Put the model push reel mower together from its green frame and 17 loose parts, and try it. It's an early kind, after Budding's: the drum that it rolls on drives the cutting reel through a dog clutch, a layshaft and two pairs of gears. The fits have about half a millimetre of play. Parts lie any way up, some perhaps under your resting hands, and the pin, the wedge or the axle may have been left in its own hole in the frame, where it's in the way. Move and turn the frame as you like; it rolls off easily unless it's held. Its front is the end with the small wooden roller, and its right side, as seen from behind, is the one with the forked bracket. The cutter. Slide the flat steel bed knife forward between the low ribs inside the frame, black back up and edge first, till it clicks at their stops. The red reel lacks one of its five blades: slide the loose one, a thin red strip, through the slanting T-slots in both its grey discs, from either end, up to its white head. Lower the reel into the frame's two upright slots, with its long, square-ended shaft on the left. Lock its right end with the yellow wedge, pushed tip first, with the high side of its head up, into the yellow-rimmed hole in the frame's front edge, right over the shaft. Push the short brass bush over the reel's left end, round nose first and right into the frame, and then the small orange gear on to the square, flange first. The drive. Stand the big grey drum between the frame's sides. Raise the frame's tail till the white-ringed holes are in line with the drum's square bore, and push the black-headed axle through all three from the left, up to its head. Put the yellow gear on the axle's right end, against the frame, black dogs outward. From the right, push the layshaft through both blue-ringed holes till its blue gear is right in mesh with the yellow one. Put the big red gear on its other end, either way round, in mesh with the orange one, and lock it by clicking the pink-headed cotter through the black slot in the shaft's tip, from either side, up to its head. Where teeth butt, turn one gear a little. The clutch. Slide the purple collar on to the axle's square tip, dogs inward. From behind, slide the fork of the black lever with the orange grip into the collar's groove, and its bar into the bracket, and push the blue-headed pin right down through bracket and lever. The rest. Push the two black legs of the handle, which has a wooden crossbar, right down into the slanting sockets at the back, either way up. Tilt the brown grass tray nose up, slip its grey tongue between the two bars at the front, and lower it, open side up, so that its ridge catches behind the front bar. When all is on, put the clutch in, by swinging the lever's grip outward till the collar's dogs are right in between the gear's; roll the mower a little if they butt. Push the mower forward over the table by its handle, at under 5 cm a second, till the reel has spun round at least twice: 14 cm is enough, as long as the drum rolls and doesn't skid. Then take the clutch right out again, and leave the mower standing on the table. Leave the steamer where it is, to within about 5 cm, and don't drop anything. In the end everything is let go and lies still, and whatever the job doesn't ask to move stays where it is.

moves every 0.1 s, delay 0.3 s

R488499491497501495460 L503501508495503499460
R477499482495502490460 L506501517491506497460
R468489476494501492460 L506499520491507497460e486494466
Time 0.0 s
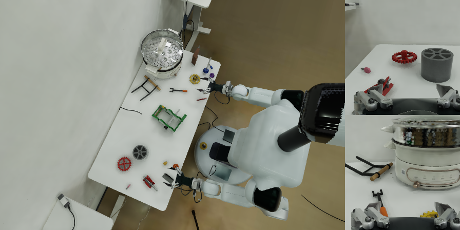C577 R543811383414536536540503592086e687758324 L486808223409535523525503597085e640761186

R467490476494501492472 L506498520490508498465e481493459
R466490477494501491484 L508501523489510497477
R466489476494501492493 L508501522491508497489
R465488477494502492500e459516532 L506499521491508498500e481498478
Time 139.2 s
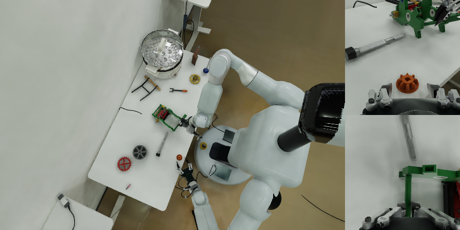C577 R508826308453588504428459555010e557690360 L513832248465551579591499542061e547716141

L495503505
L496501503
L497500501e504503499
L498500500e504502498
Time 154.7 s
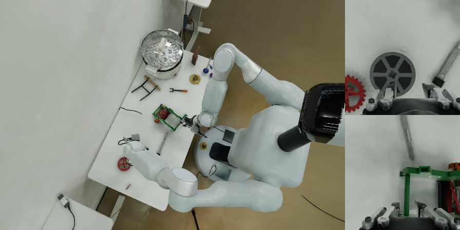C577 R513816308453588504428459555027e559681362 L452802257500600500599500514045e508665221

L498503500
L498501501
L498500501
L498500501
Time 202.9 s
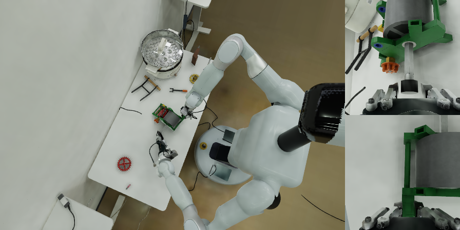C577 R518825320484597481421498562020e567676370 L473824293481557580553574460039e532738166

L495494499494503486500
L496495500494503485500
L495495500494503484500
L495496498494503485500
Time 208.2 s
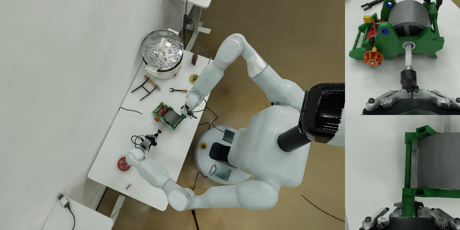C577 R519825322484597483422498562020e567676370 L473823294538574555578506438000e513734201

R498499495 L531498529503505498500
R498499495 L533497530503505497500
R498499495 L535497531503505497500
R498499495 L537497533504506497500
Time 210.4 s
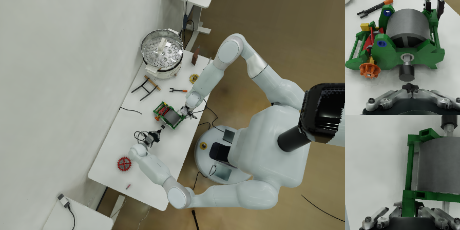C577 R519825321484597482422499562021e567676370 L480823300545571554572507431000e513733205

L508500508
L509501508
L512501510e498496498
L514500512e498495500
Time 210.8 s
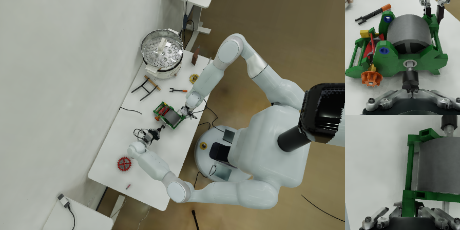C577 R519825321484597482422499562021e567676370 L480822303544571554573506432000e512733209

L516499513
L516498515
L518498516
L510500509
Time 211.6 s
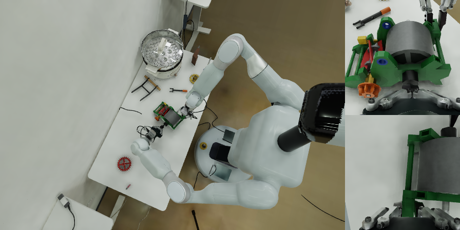C577 R519825321484597482421499562021e567676370 L484823307544571554573506432000e512733209

L506500505
L506500505
L506500505
L506500505
L506500505
L506500505
L506500505
L506500505
L506500505
L506500505
L504499503
L501498501
L500498499
L498498498
L498498499
L498499500
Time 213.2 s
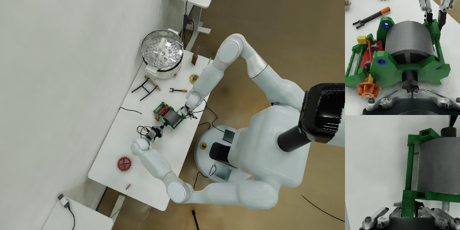C577 R519825321484597482421499562021e567676370 L484822307545571554573506432000e512732209

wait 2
L499499501500500500540
L499499501500500500540
L500499501500500500534
L500500500500500500515
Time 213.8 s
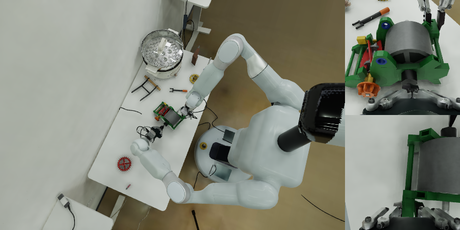C577 R519825321484597482421499562021e567676370 L484822306545571554573506432008e512732209

L500500500500500500505
hold
hold
hold
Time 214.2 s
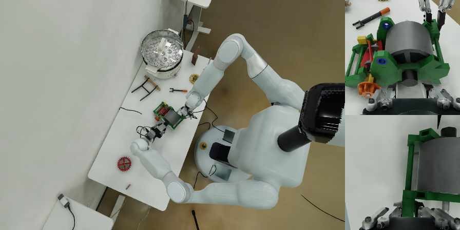C577 R519825321484597482421499562021e567676370 L484822307545571554573506432043e512732209

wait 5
L502501503
L504502505
L506503505
L507504504
L507505504
L507505504
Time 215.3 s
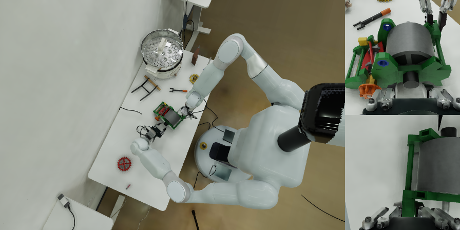C577 R519825321484597482421499562021e567676370 L485822308545571555573506432043e512733209

L506504503
L504503501
L502503500
L502503500
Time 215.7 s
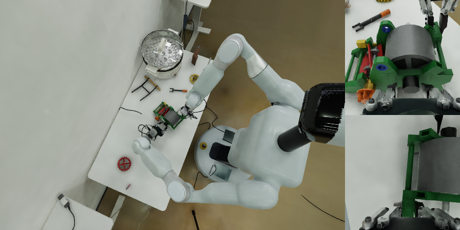C577 R519825321484597482421499562021e567676370 L487823310545571555573506432043e512733209

L501503500
L501502499
L500501499
hold
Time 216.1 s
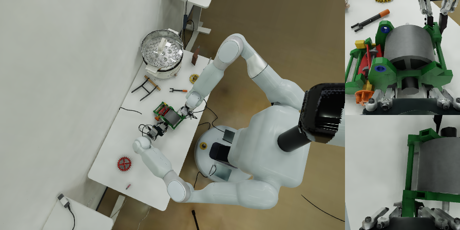C577 R519825321484597482421499562021e567676370 L487823310545571554573506432043e512733209

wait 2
L500500500500500500460
L500500500500500500460
L500500500500500500470
L500500500500500500473
L500500500500500500473
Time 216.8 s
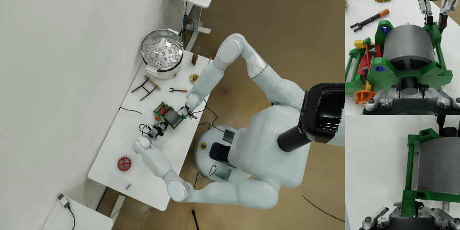C577 R519825321484597482421499562021e567676370 L487823310545571554573506432028e512733210

L500500500500500500473
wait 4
R500500500500500499518
R500500500500500499518
R500501501500500500515
R500501503501501500505
R500501503
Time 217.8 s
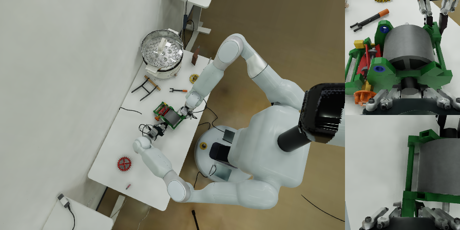C577 R519825320484597481421499562034e567676370 L487823310545571554573506432028e512733210

R502501502
R502501501
R503493503
R504484505
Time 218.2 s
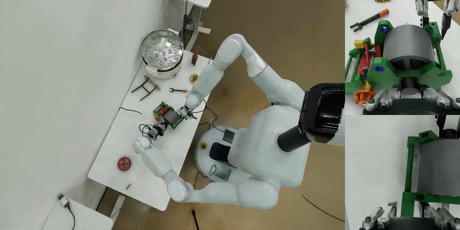C577 R518824320484597481421499562037e568674370 L487823310545571554573506432028e512733210

R505474507
R507469509
R513481519503507503500
R518495528505514506500
R528503530505517505500
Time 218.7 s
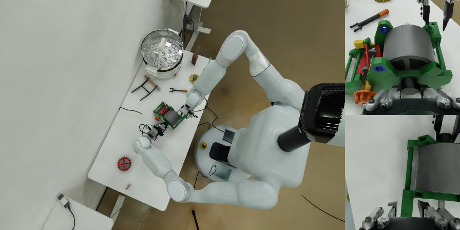C577 R519814323482597483423497563037e573670373 L487823310545571554573506432028e512733210

R527503529504517505500e522502518
R526503527503516506500e523505518
R526503529504516507500
R528504528503517507500
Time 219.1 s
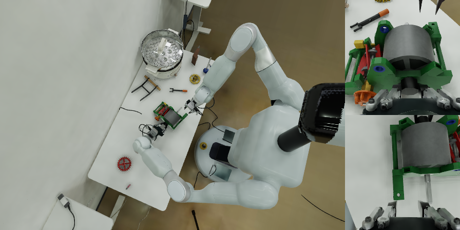C577 R526814335469595495440484578037e582669380 L487823310545571554573506432028e512733210

R529505527503516507500
R529505528502516507500
R529506527501516508500e534523521
R528506528502516508500e536526521
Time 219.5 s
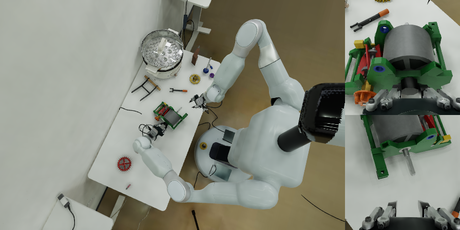C577 R534814347457590509463473589037e592674387 L487823310545571554573506432028e512733210

R530506527501516508500
R528506527500515510500
R529506528500515510500
R531507529501515509500
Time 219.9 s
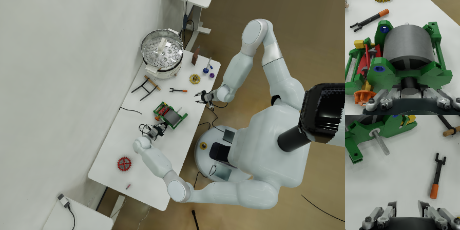C577 R541814359446581522488466593037e603682394 L487823310545571554573506432028e512733210

R530507528500514510500
R530507528500513511500e536523507
R530507531500514511500e535523505
R530507531499514511500
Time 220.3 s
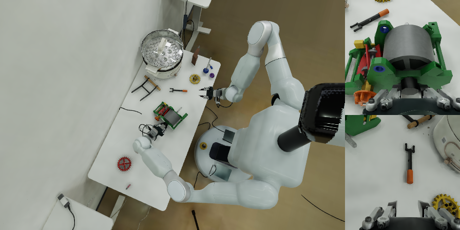C577 R549814370438570534513466593037e615690397 L487823310545571554573506432028e512733210

R528506530500513512500
R527506530500512513500
R527508529500511512500e533522499
R528507530500510512500e536522498
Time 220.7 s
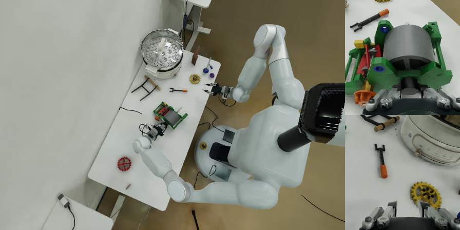C577 R558814382432557546537472589037e627699399 L487823310545571554573506432028e512733210

R531506533499511514500
R529507531499510514500
R525507528500509513500
R524504526500508509500e569520481
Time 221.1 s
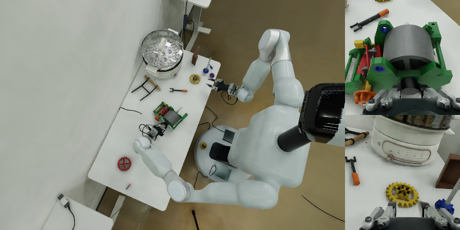C577 R565815393428544554552483583037e637706398 L487823310545571554573506432028e512733210

R528503532501508509500e576520473
R529502535501508510500e578521466
R529502536502508510500e581524458
R531502538502508510500e578523455
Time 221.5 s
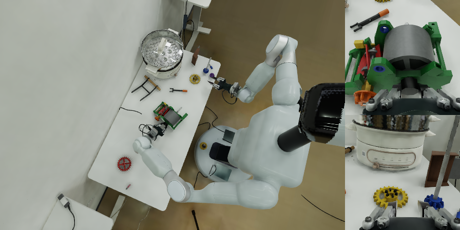C577 R567816397426535558559493580037e654715392 L487823310545571554573506432028e512733210

R531503539502508506500e565517460
R531504538503507502500e550510468
R525504530502505500500e533506477
R513506515501503499500
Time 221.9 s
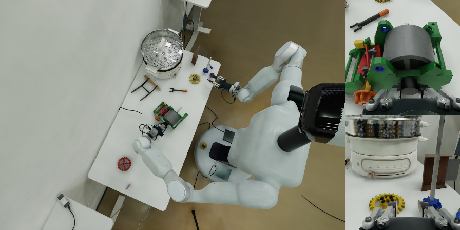C577 R567816401425528560562500578037e667721385 L487823310545571554573506432028e512733210

R502505506
R499504505
R499502504e512508488
R500502502e512507488
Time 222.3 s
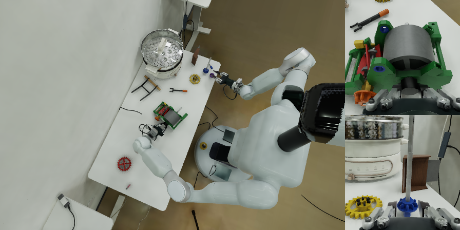C577 R572817410427526563565499576037e678724378 L487823310545571554573506432028e512733210

R504503501
R503503499
R501502499
R501502499
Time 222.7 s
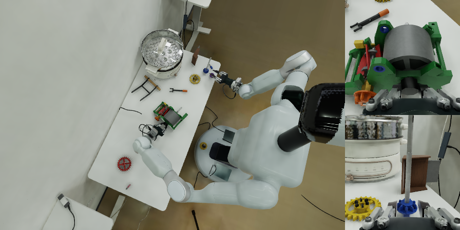C577 R572818411427526564566499575037e680725376 L487823310545571554573506432028e512733210

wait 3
R493499505
R486498512
R489497510e506509491
R489497510e509512486
R492501510
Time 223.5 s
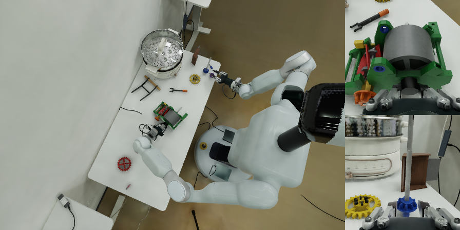C577 R569818413427527563565498576037e680727374 L487823310545571554573506432028e512733210

R493500510
R492500508
R493501507e505513487
R493501507e507514484
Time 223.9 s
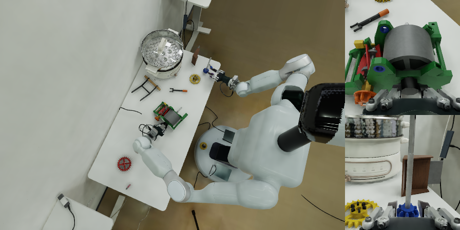C577 R566818416427526563565498576037e681731371 L487823310545571554573506432028e512733210

R497501507
R496501506
R494500506
R494500505e502510491
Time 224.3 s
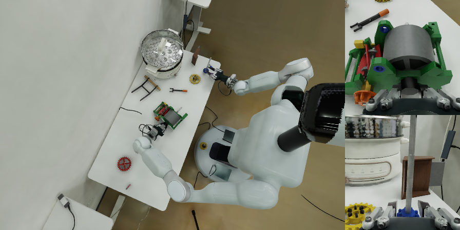C577 R563819418427527563565498576037e682734368 L487823310545571554573506432028e512733210

R497500503e503508491
R500499502
hold
hold
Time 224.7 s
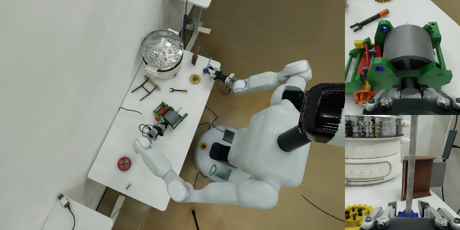C577 R561819420427526563565498576037e682736367 L487823310545571554573506432028e512733210

hold
R500500500500500500463
R500500500500500500463
R500500500500500500475
R500500500500500500492
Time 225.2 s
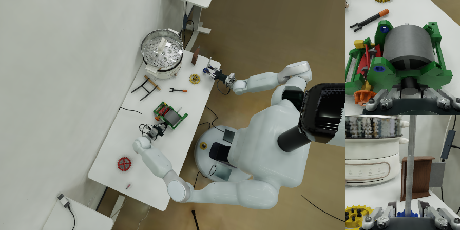C577 R562819420427526564566498575025e682737366 L487823310545571554573506432028e512733210

R500500500500500500492
R500500500500500500492
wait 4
R500489499500500498492
R500479497501500496492
R497480493504499490492
R496490490505498484492
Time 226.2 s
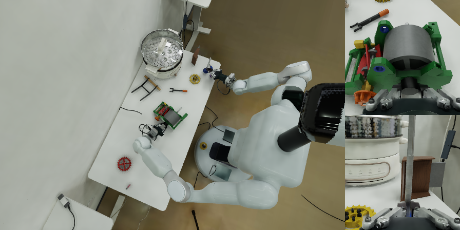C577 R562817420429528564566497575009e682734368 L487823310545571554573506432028e512733210

R494493487505497483492
R494495486505497482492e494492510
R494497486504496482492e492495509
R493496487504496484492
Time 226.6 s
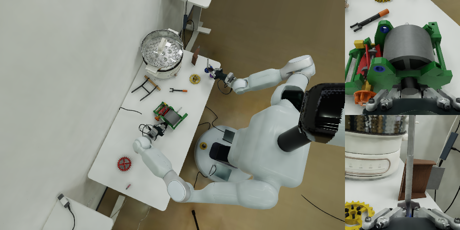C577 R563815416436541565562476575009e681729373 L487823310545571554573506432028e512733210

R493496488504496483492
R493498487503495483492
R492497488503494484492
R494498488502495483492
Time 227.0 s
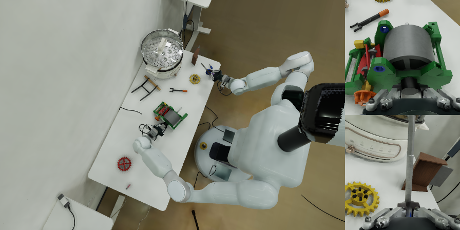C577 R562816411446554565548456576009e678727376 L487823310545571554573506432028e512733210

R493498488502494483492
R491498488502493484492
R493499489501493484492e471491521
R493499488500493484492e451469538
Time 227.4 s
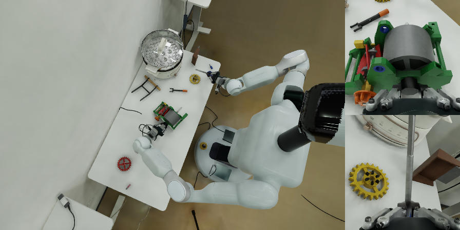C577 R562817407456564563530444577009e672727380 L487823310545571554573506432028e512733210

R492495493502491483492
R492493496502491483492
R494494497501490480492e422440533
R497494498501489477492e411430528
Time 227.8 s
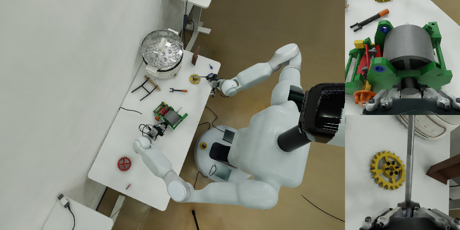C577 R561820400466574558509441580009e659722388 L487823310545571554573506432028e512733210

R500493502502488474492e393413521
R503491507503486471492e383404511
R505486515504485469492e376393499
R507480527506484468492e375387484
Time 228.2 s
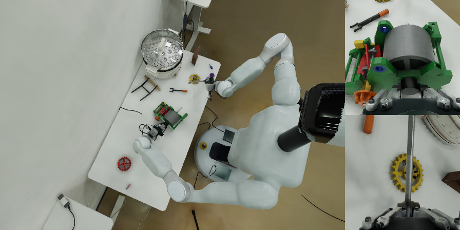C577 R558824389473583549490447584009e634709396 L487823310545571554573506432028e512733210

R505474536507484470492e382388470
R501472539506485474492e397401457
R491476530504486480492e421429452
R488487510500487485492
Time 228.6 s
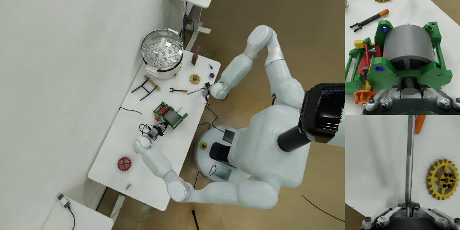C577 R561827383492591541462459583009e608692394 L487823310545571554573506432028e512733210

R494498497496487486492
R496501495495488486492e461485465
R496501495495489486492e461488462
R494501495494488486492
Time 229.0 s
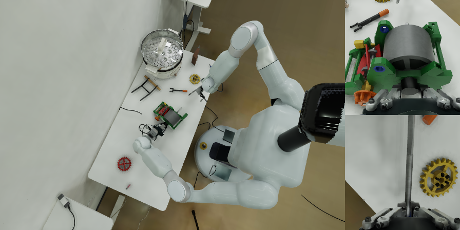C577 R560823386510592537436478573009e578670378 L487823310545571554573506432028e512733210

R495502495493488487492
R496503495493489488492e472501467
R497505494492489488492e474504469
R496504496492488487492
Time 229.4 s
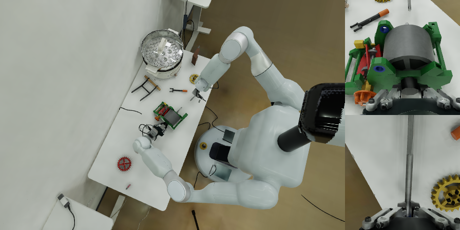C577 R559824382523593529422500563009e566668366 L487823310545571554573506432028e512733210

R497507497494493492492
R497509499497496497492
R501509498498498497492
R501508499499498497492e500511505
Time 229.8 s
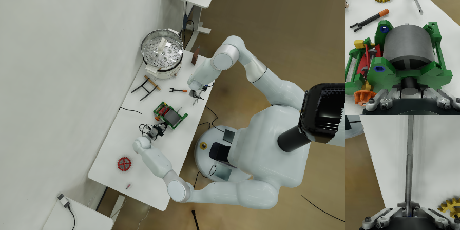C577 R558826379533592523416517552009e560670359 L487823310545571554573506432028e512733210

R500505500e502507507
R501506498
R501507500
R501508500
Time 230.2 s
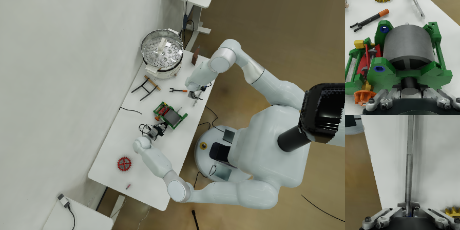C577 R558829379535591522415521548009e559674359 L487823310545571554573506432028e512733210

R500505501
R500502501
hold
hold
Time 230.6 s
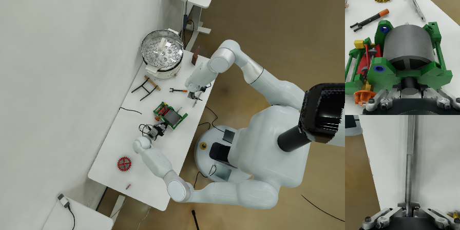C577 R558831378535591522415521549009e559676359 L487823310545571554573506432028e512733210

hold
R501500500500500500518
R501500500500500500518
R501500500500500500514
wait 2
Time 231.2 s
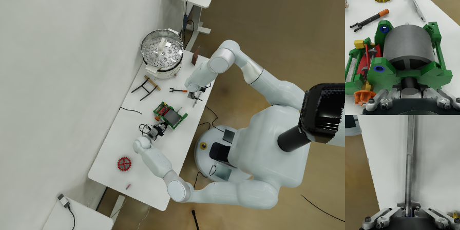C577 R558831379535591522415521549023e558676359 L487823310545571554573506432028e512733210

hold
hold
R497494499
R495487497
